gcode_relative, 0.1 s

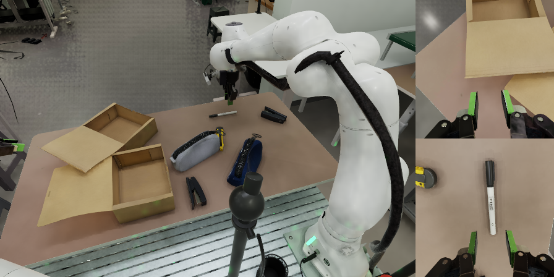R 655 -284 86, 0 0 -100, 100 -3 0, 37. L 462 505 208, 49 -51 -70, -72 -69 0, 30. Camera -216 87 741, 69 -21 -69, -29 -96 0

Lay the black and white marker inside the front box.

T1 G91 G1 X0.1 Y8.1 Z-14.3 A0.0 B0.0 C0.0 S37.6
T2 G91 G1 X0.0 Y0.0 Z0.0 A0.0 B0.0 C0.0 S29.9
